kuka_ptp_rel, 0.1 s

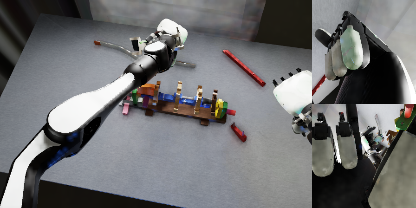R joints -34 -41 52 31 18 -119, 464 -303 140, 15 7 -99, -91 -39 -17, 89, tips 35 133 69, 38 19 82, 24 77 -1, 40 74 -13, 55 71 -26. L joints 20 -108 127 60 17 5, 645 42 35, -3 -18 -98, 99 -16 0, 28, tips 20 -98 83, 22 -46 88, 15 -74 14, 32 -73 3, 49 -72 -7. Camera 152 16 750, 40 6 -92, 14 -99 0

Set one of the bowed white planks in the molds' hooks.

R: GRIP(93.7)
L: PTP_REL {A1 0.51, A2 -0.68, A3 1.17, A4 0.63, A5 -0.76, A6 -0.80}
L: GRIP(25.0)
